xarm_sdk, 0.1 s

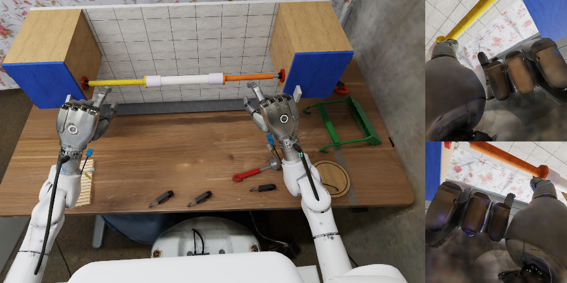R 525 -142 336, 91 40 -13, -20 15 -97, 34, tips -47 -143 241, -43 -185 240, -19 -147 138, 2 -150 134, 22 -156 126. L 517 238 342, 96 -22 -19, 21 7 98, 35, tips -74 146 226, -73 190 227, -35 155 128, -17 158 123, 1 165 116. Camera 19 -17 903, 52 -2 -85, -5 -100 0
right.set_servo_cartesian([525.0, -142.0, 336.3, -97.7, 12.3, -67.9])
right.set_gripper_position(307)
right.move_thumb(-46.7, -143.0, 240.6)
right.move_index(-42.9, -184.6, 240.3)
right.move_middle(-18.6, -147.3, 138.3)
right.move_ring(2.3, -149.5, 133.8)
right.move_little(22.3, -156.3, 125.7)
left.set_servo_cartesian([516.7, 237.7, 341.9, 100.8, 6.3, 78.0])
left.set_gripper_position(315)
left.move_thumb(-73.5, 145.5, 226.1)
left.move_index(-72.7, 190.1, 226.7)
left.move_middle(-35.3, 155.4, 127.6)
left.move_ring(-16.7, 158.1, 123.4)
left.move_little(1.5, 164.8, 116.4)

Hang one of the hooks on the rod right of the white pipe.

right.set_servo_cartesian([524.3, -140.7, 337.5, -97.8, 12.2, -67.7])
right.set_gripper_position(333)
right.move_thumb(-46.6, -143.2, 240.6)
right.move_ring(2.3, -149.6, 133.7)
left.set_servo_cartesian([514.5, 238.0, 342.1, 100.9, 6.3, 77.9])
left.set_gripper_position(337)
left.move_thumb(-73.4, 145.8, 226.1)
left.move_index(-72.5, 189.7, 226.6)
left.move_ring(-16.7, 158.0, 123.5)
